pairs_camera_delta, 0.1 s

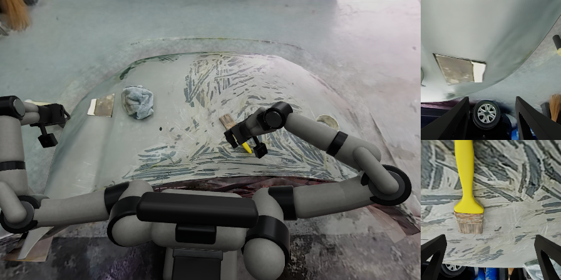R 103 -26 834, -26 12 96, -80 54 -28, 90. L -561 -84 815, -4 0 100, -99 16 -3, 47. Base. Camera 1797, 3 -43 -90

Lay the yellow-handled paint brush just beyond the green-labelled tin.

R: position x=+0 y=+0 z=+0 rotation rx=+0.0 ry=+0.1 rz=+0.0 grip=+1 | L: position x=+0 y=+0 z=+0 rotation rx=+0.0 ry=+0.0 rz=-0.1 grip=+1 | base forward=+8 left=+5 turn_left=-0.8
